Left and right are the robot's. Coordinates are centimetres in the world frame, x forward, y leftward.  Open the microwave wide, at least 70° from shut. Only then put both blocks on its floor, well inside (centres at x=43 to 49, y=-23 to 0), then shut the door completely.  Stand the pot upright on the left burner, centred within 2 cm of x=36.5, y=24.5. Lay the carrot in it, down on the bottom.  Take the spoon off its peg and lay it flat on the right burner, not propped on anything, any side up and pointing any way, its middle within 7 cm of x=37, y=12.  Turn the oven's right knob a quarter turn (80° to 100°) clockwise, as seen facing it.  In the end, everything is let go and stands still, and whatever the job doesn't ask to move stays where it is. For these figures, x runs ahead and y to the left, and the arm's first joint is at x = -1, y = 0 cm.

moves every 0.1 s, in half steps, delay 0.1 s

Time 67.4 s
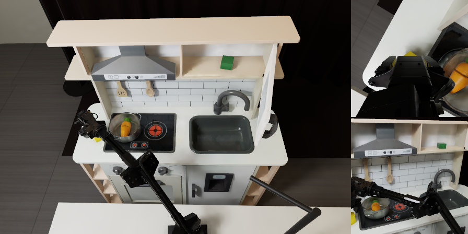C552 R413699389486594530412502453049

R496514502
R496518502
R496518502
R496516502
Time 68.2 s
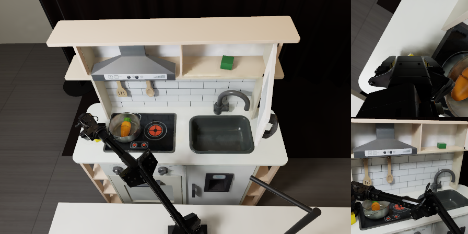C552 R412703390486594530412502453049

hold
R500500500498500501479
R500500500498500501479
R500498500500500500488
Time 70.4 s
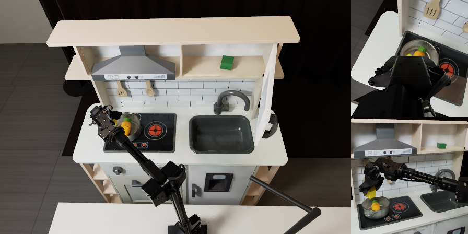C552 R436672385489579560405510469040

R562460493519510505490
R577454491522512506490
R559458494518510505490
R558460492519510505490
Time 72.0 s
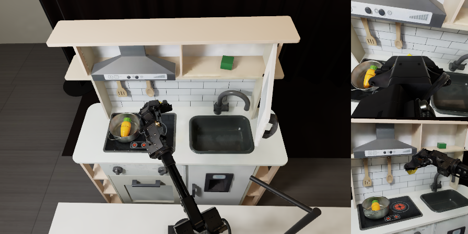C552 R479651383500547588400509496040

R584444512526512504490
R607430515531518506490
R610428518532520508490
R597434517529518507490
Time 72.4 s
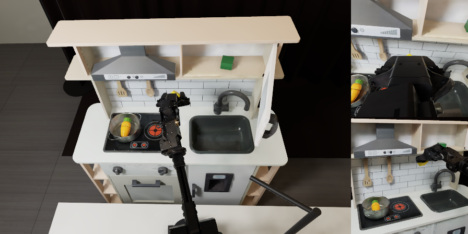C552 R494644387505534594400506503040

R581444515526516504490
R570454515520514502490
R559460531524510500490
R552468549526508500490
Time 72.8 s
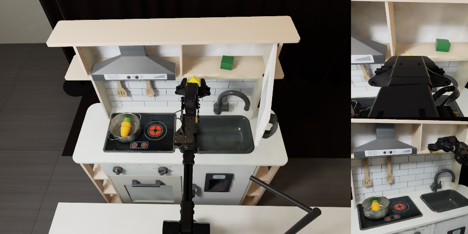C552 R509632390512516598401501512040

R543480549520506500490
R529492557515504500490
R522496565517502499490
R516502567514502498490
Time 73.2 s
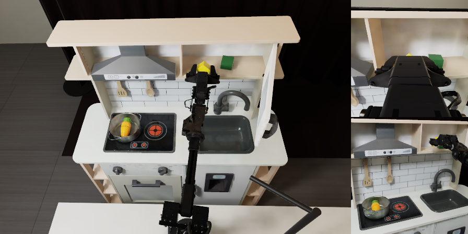C552 R515628400515501599401500515040

R511506541506502499490
R505508533
R505502531504500498490
R505504533
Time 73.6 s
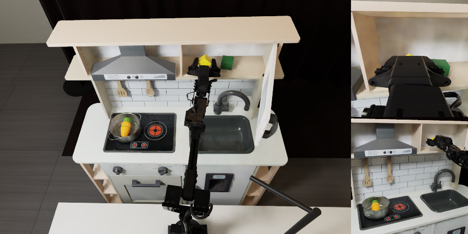C552 R517630409516497599401500516040

R506506528504500500490
R505500522
R501498513
R501498508
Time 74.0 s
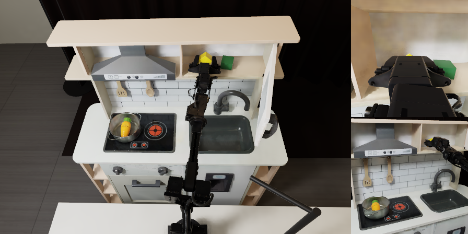C552 R518632414516496599401499516040

R501496506
R502500510
R502502510
R502502510
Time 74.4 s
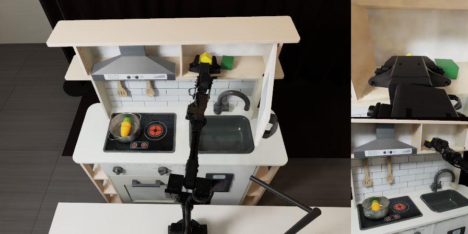C552 R518634416516496599401499516040

R501496506
R499496503
R498494501
R500494500
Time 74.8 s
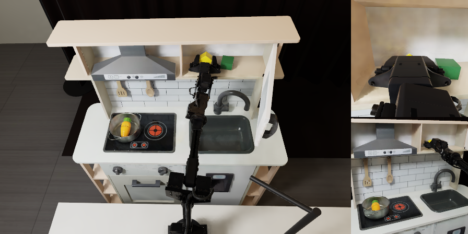C552 R519634417516495599401499516040

R500494500
R500494500
R499492498
R500494500
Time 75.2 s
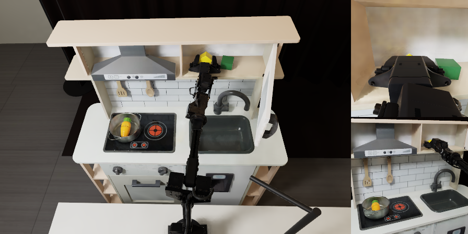C552 R518634417516495599401499516040

R498494501
R500496500
R498494501
R499492498
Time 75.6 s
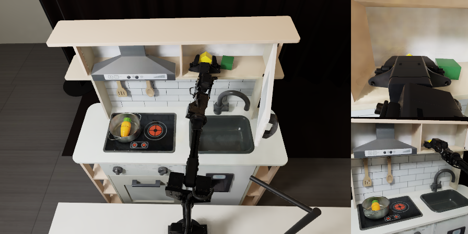C552 R518634417516495599401499515040

R497494499
R498494501
R500494500
R499492498
R500494500
R500494500
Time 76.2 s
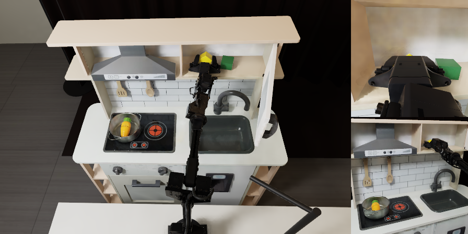C552 R518634417515495599401499515040

R498496501
R499492498
R499494498
R500494500
R500494500
R500494500
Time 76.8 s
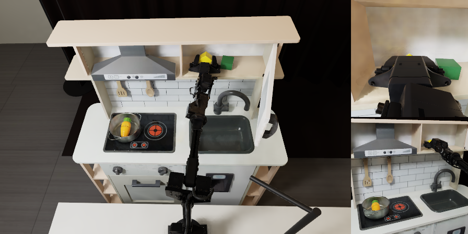C552 R518634417515495599401499515040

R500496500
R500494500
R499494498502500499514
R499494498502500499511
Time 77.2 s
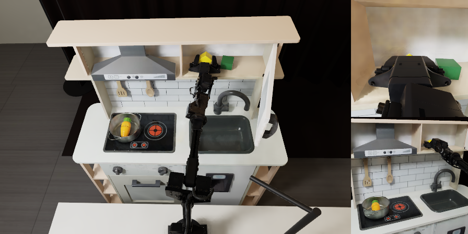C552 R518634417515495599401499515041

R494490472502500499508
R489488444
R487490425
R487472414
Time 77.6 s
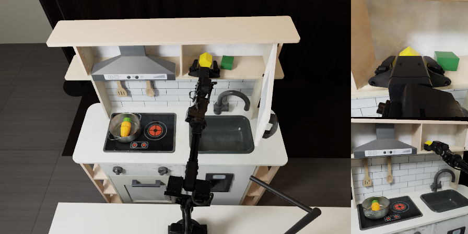C552 R518637413516498599401499516049

R487474414
R491478443
R497486443502496499500
R503500431498492501500
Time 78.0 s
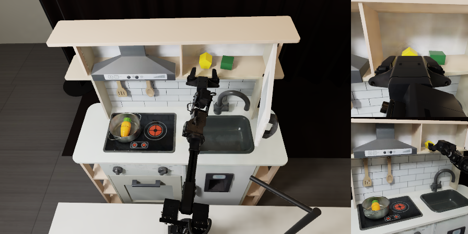C552 R516634400516496599401500516049

R505498415500490500500
R503492437504494500500
R510496437503494503500
R511506430500490500500
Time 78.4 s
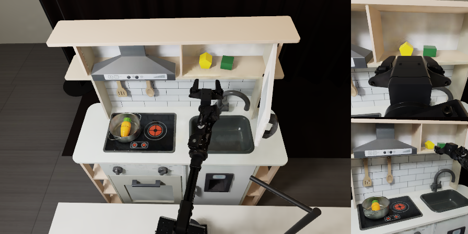C552 R517635389512497599401500512049

R520508420500492500500
R514498442
R515504443506500498500
R514514437507498497500
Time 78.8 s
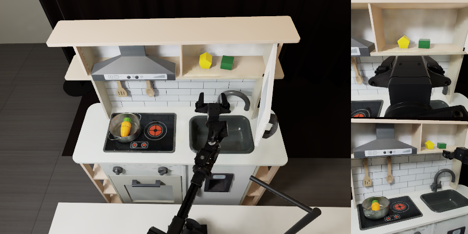C552 R520638377507499600400499507049

R524518424510502498500
R515508445507504497500
R519512448510508498500
R518518442515506495500
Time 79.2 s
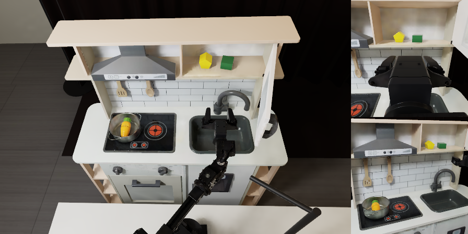C552 R524642367507494600400499507049

R528528433518512496500
R521514452512510497500
R523516453510510498500
R526518445515510495500
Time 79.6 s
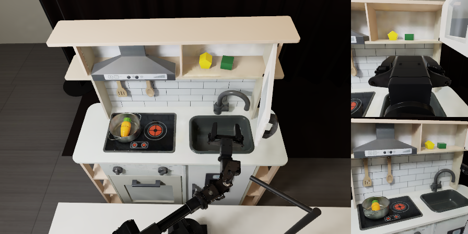C552 R529647357512486598401499512049

R537526436516516497500
R524514459510512498500
R537508469506512498500
R548504466506508498500
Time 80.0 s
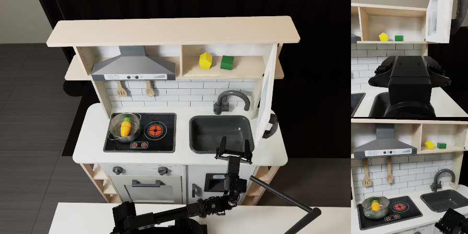C552 R535650348519477595402501520049

R561508460507512501500
R571506467503514503500
R573498473500512500500
R574494474501510497500
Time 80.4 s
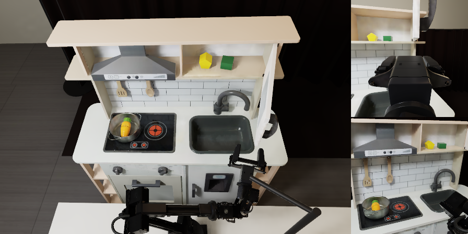C552 R546652342527475593404499527049

R551498482
R550490485501506502500
R557474486502508499500
R555478485499506498500
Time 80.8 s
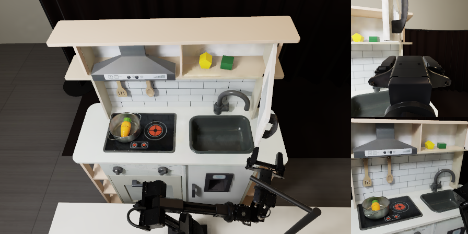C552 R557651338531475592405501533049

R540458496
R531436506500502500500
R518430512
R508440514
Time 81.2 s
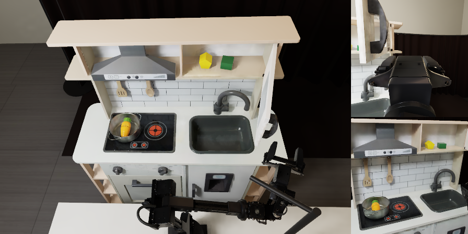C552 R566640337536472589407501537049

R498466512
R497488508
R496498506
R495498504
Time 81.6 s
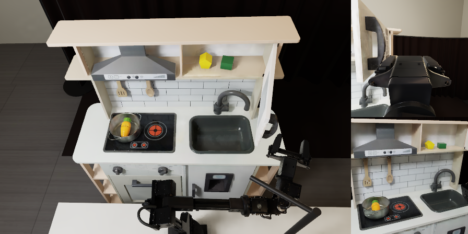C552 R567635338535472589407501537049

R498498505
R498498505
R497500503
R497500503
R495500504
R495498504
R498500505
R497500503
R497498503
R497498503
R495500504
R495500504
R498500505
R498500505
R497498503
R495498504
R495500504
R497498503
R497500503
R495498504
R495498504
R474498509496500502460
R449496513496502502460
R428494520497502499472
R415490524497500497491
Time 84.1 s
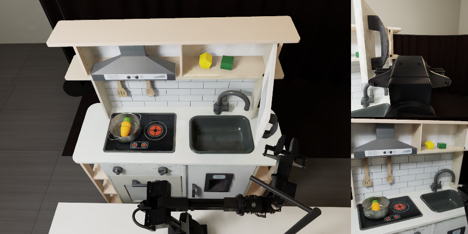C552 R563635339539474588408499540013

R416490523497500497500
R416488528494496496500
R415488530493496499500
R418488531494494496500
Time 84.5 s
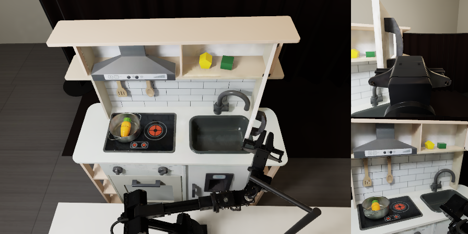C552 R551634343542477588409498542006

R417488536492490497500
R417486540491490500500
R419486540491488500500
R418482542491484500500
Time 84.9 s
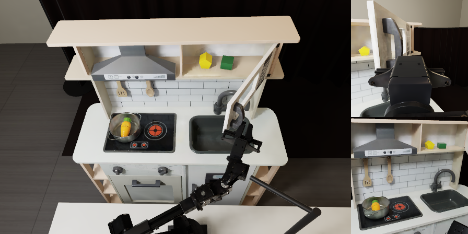C552 R539634350542484589409498542006

R421478545488482498500
R419472548490480498500
R424472551491478500500
R426472556490476498500
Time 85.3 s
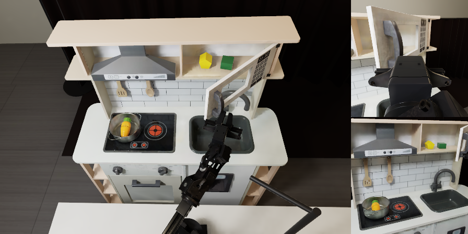C552 R527633357536494593407498536006

R433472555490478498500
R441482565487478501500
R444488568487478501500
R455494563486482502500
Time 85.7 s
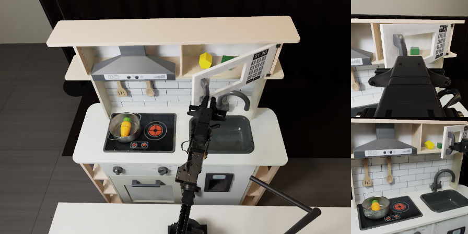C552 R516627367525498597403500525006

R461496565487484501500
R464498568492486501500
R468502566492486501500
R475504557494488501500
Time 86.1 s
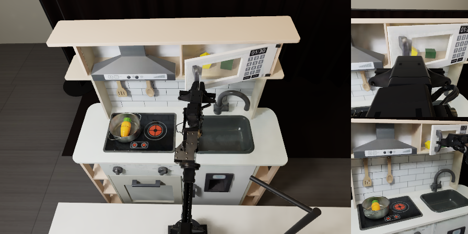C552 R510625379515504599401499515006

R482504549494492501500
R484502539496494500500
R486502532497494499500
R489502524
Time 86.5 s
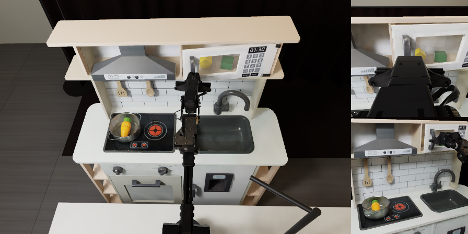C552 R507626388511507599401499511006

R491498519
R492500517498496501500
R492498517
R494498516
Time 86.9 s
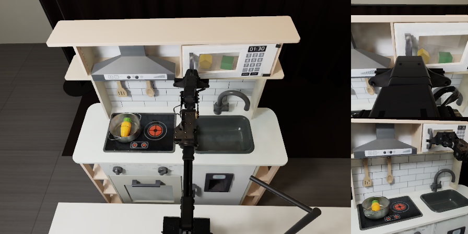C552 R506626392509508599400499509006

R494498516
R492498512
R494498507
R496496502
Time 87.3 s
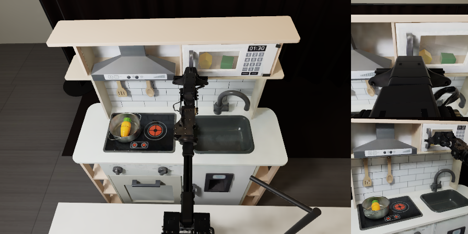C552 R505626394508508599400500508006

R496496502
R497496499
R497494499
R496496500
R498496501
R498494501
R498496501
R497498499
R497496499
R498496501
R497496499
R497496499
R497496499
R496498502
R496498502
R496498500
hold
R497496499
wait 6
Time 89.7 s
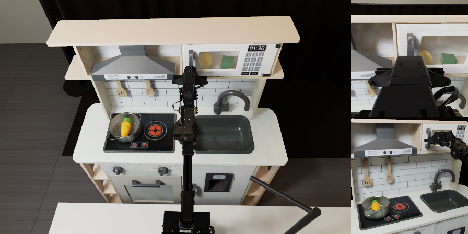C552 R505626394508508599400500508006

hold
hold
hold
R488510481502502499534
R476518460506504499534
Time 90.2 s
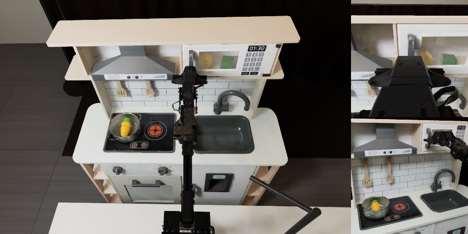C552 R505626394509508599400500509012

R455538461507502497522
R446534460512504497500
R445534469509502496500
R443542483507500495500
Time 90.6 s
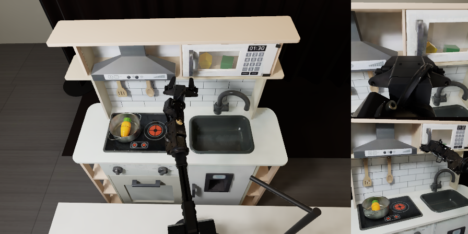C552 R498633390514503599401499514040

R446548491507502497500
R442556497505504496500
R458542499
R456546504500502496500
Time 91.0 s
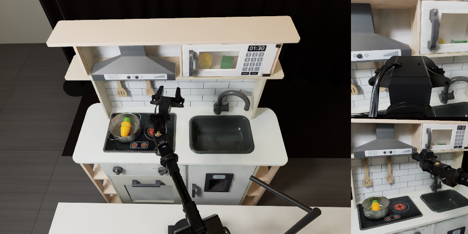C552 R488640387517495598401498517040

R456556508503506497500
R442568512502504495500
R458550509
R459548516500504496500
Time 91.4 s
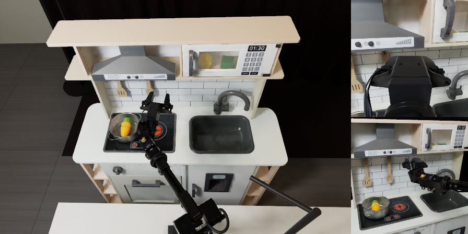C552 R480648389520491598402498520040

R458546523505508496500
R444558531502506495500
R461540521
R467532530503504497500
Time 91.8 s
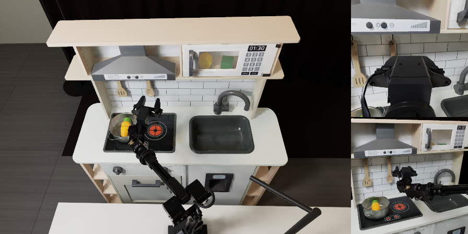C552 R472657393524489596403499524040

R464528542507506497500
R454542550505508496500
R470536532500506496500
R487528541501504497500
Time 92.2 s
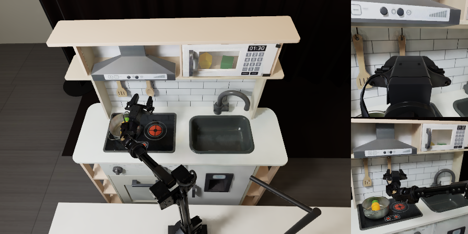C552 R465662401528485595404499528040

R499522557504506498500
R501528563502506499500
R515528559499506498500
R520518552
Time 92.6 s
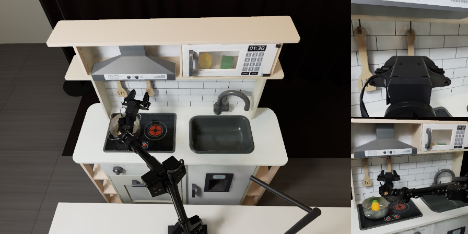C552 R462665410529482594404498529040

R522510545
R519510538
R514508531
R513506525
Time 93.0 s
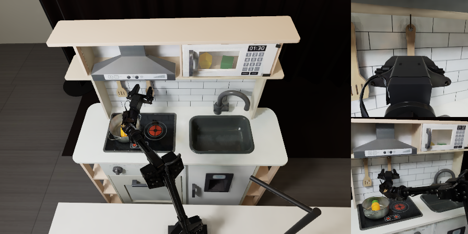C552 R464666418530482594405498530040

R512506519
R512504517
R510504518
R510502518
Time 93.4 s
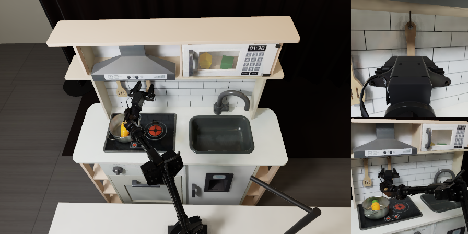C552 R465666421530482594405498530040

R512502517
R509504511
R507504506
R503502503
